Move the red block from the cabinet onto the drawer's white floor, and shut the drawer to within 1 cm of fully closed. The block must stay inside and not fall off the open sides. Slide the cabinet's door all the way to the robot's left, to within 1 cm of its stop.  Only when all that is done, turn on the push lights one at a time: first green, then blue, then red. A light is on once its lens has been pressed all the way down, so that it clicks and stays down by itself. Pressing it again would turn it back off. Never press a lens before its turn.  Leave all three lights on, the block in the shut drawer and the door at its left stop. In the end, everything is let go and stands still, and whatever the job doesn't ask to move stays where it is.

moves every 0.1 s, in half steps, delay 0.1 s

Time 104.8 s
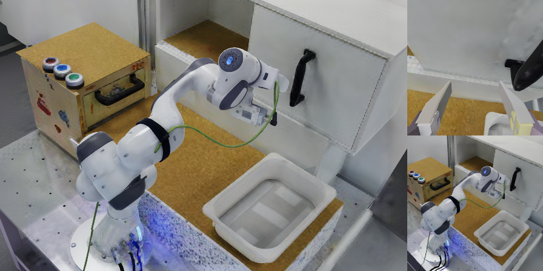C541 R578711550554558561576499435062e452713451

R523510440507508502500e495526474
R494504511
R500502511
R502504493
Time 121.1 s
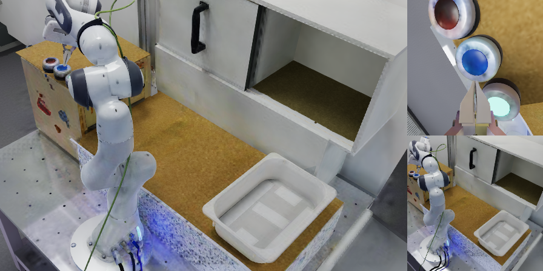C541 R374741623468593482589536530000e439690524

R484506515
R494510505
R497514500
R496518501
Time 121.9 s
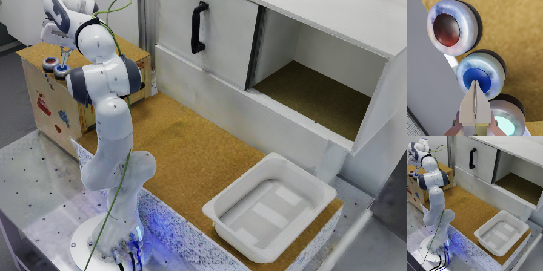C541 R372745625468593482589536529000e438690526

R497520503
R497516503
R497514503
R497514503
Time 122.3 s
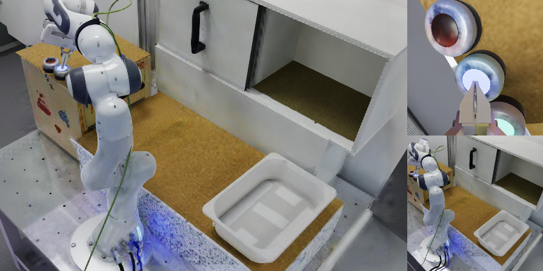C541 R372746625468593482589536529000e438690527

R497514503
R497514503
R497514503
R497514503
R497514503
R496488504
R493464507
R471460522
R454472535
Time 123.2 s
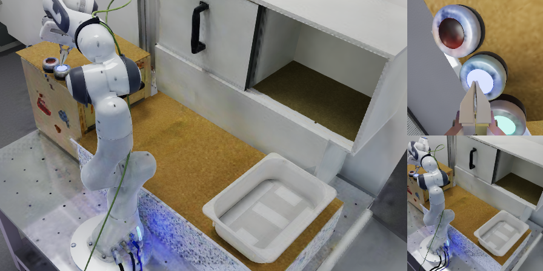C541 R370740627468593483588536530000e436691530

R444500545
R455504540
R469498529
R480496516
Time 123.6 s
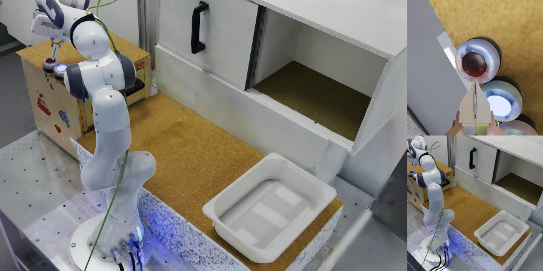C541 R360740635468593482588536529000e432695539

R487510510
R494520505
R497520506
R497516503
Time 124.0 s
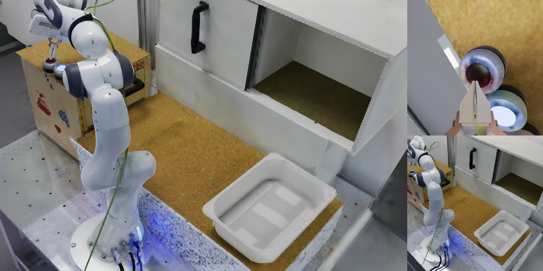C541 R358744636468593482589536529000e430696541

R497514503
R497514503
R498516504
R497520503
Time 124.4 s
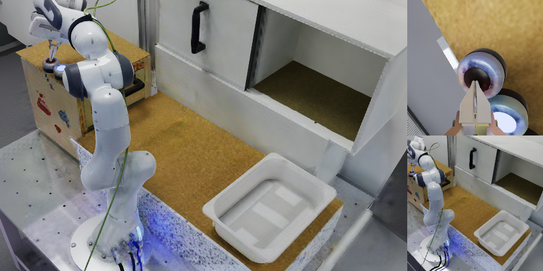C541 R358745636468593482589536529000e430696541

R497518503
R497514503
R497514503
R497514503
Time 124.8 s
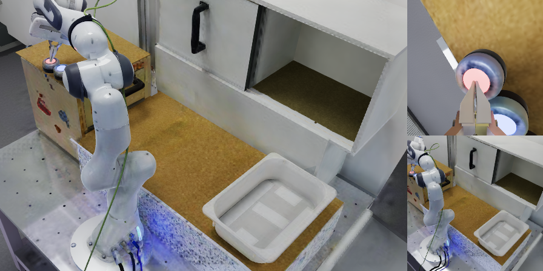C541 R358746636468593482589536529000e430696541

R497514503
R497514503
R497514503
R497514503
R497494503500500500540
R497474503500500500540
R500500500500500500540
R500500500500500500540
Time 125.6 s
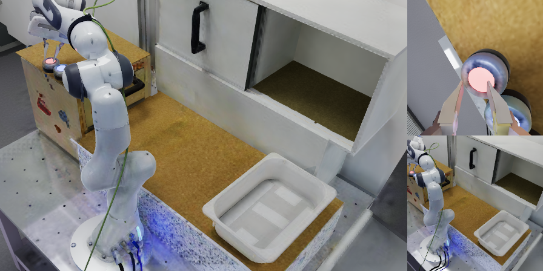C541 R357743636467593483588537530053e430696541

R496506498500500500534
R503508503500500497519
R506508503499500499506
R501510501
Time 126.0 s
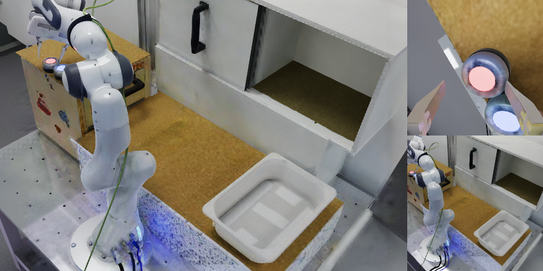C541 R357744636468593483588536530079e430696541

R500508500
R500508500
R500508500
R500508500
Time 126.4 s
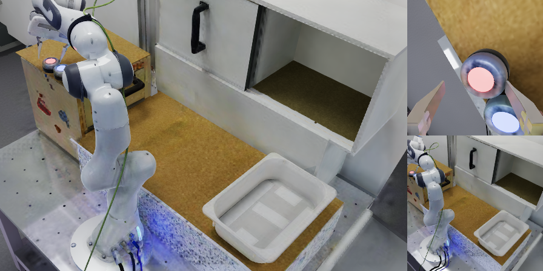C541 R357744636468593483588536530079e430696542

R500478500
R501450501
R527420511
R552414520
R577424532
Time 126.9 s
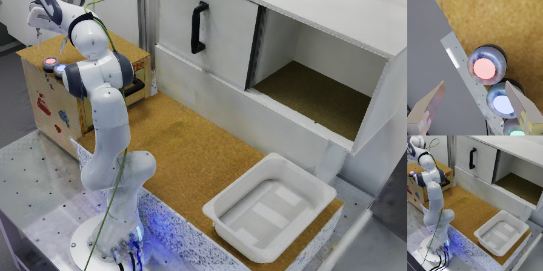C541 R362730638468593483589536529079e430698545

R581434533
R546464520
R510488505
R487504498
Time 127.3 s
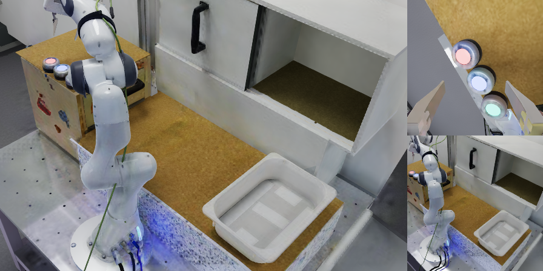C541 R373722642468593482588537530079e431701551

hold
R506498503
hold
R497500497
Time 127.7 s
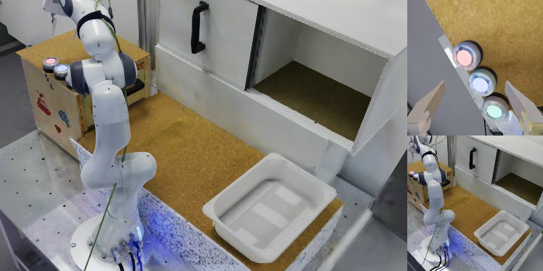C541 R372722643468593482588536530079e431701551

hold
hold
hold
hold
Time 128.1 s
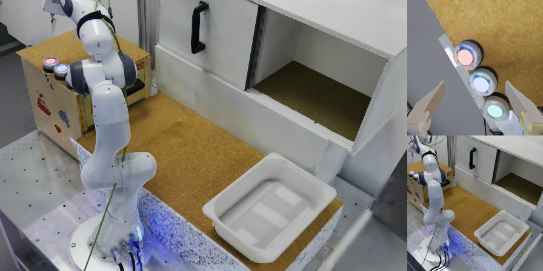C541 R372722642468593482588536530079e431701551

hold
hold
hold
hold
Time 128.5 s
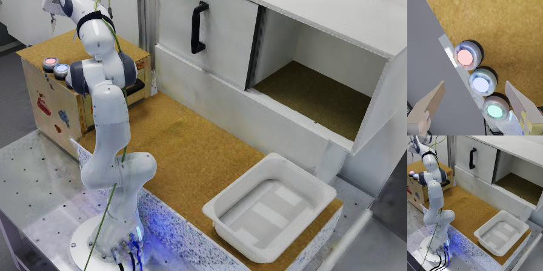C541 R372722643468593482588536530079e431701551

hold
hold
hold
hold
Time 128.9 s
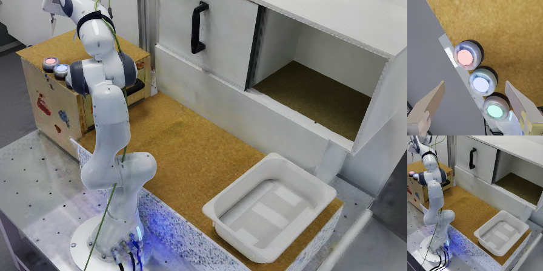C541 R372722643468593482588536530079e431701551

done
